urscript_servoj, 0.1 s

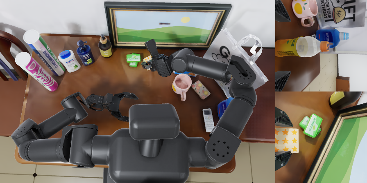R joints -85 -34 98 -102 -119 33 -46, 504 -7 133, 45 26 -85, 51 -86 1, 54. L joints 0 65 -41 -119 29 -10 -45, 226 41 149, -8 -96 -27, -100 8 -1, 101. Camera -47 36 1352, 29 1 -96, 4 -100 0
servoj([-1.4799, -0.6009, 1.7155, -1.7727, -2.0716, 0.5673, -0.8104]) # right
rq_move(127) # right
servoj([0.0082, 1.1302, -0.7115, -2.0781, 0.5116, -0.1820, -0.7849]) # left
rq_move(17) # left

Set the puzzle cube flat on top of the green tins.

servoj([-1.4654, -0.5058, 1.6934, -1.6589, -2.0170, 0.6225, -0.7288]) # right
rq_move(161) # right
rq_move(16) # left
